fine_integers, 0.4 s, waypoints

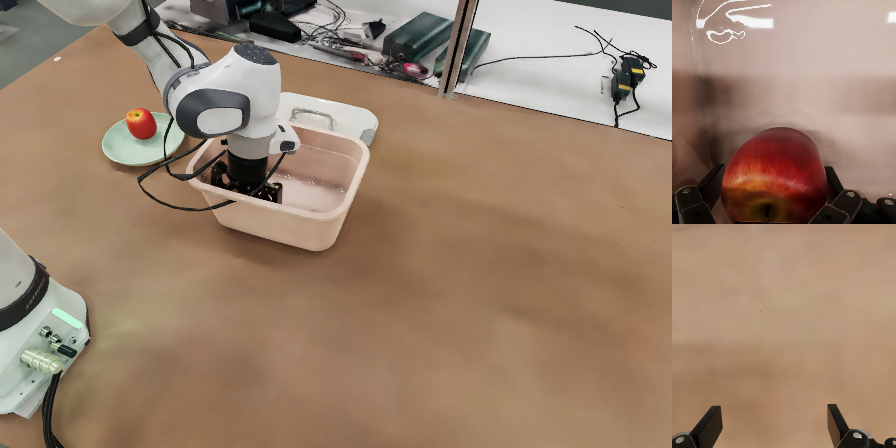R 585 -546 484, 6 0 -100, 1 -100 0, 87. L 351 306 29, -14 12 -98, 1 -99 -13, 84. Camera -137 -78 728, 59 22 -78, 36 -93 1
58550,-54615,48351,31370,196,886,8744,35092,30580,2908,-30071,-316,2128,8363

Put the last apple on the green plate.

58548,-54619,48353,31370,195,886,8740,34867,30583,2307,-30004,-323,2194,4384
